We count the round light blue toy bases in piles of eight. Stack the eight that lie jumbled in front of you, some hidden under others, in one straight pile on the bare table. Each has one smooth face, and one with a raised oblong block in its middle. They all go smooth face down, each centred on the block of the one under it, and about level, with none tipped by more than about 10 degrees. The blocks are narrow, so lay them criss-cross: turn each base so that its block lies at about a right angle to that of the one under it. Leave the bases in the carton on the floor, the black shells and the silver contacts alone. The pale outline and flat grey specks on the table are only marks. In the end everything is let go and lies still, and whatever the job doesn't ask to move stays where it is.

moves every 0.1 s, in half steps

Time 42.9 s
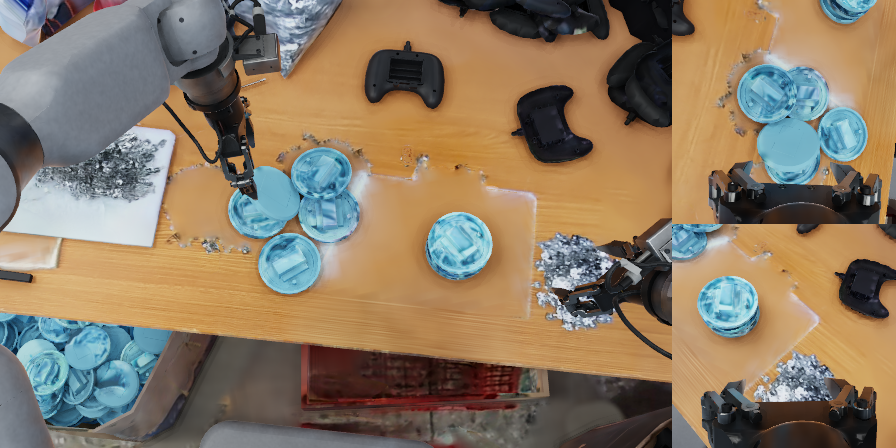C572 R582767319471588536577499564087e612642223 L474765351518597481512479403087e420649298

L492496503
L497498505
L500500500
hold
L503522495501500504500
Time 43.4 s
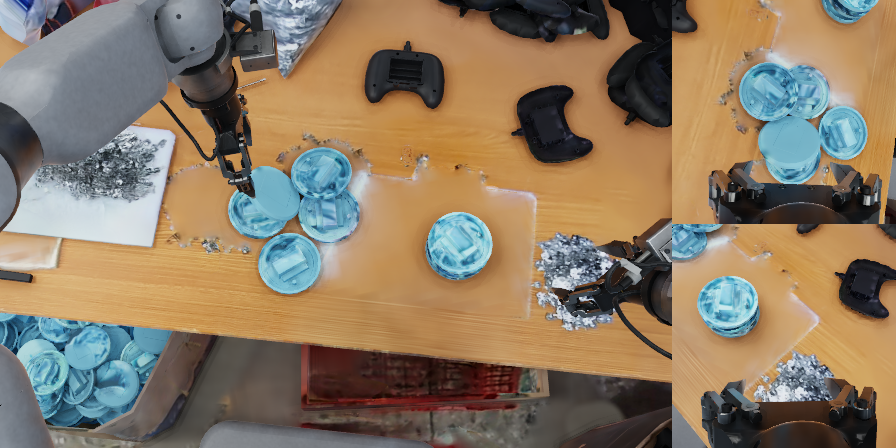C572 R582767319471588536577499564087e612642223 L474765351518597481513478403087e420649298

L506544491501500506500
L509552484499502506500
L510548486e529512513
L510538490498502502500e528506509
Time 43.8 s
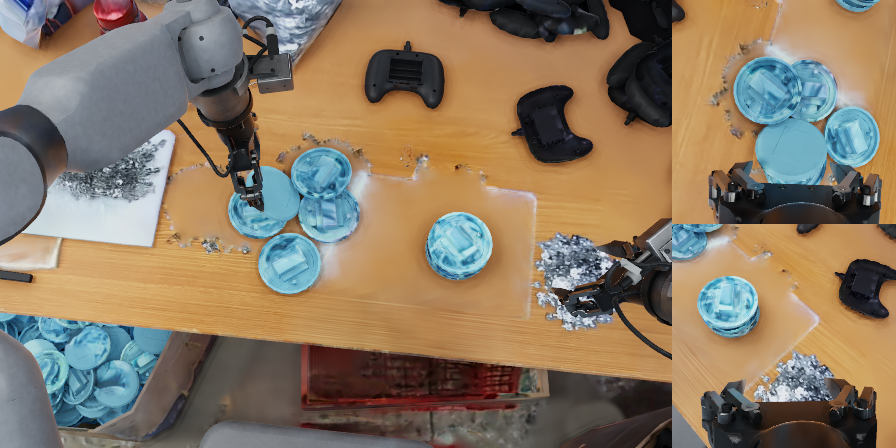C572 R582767319471588536577499564087e612642223 L476775349514597481513479403087e424652301

L501532492
L501524496
L503520495
L504512497
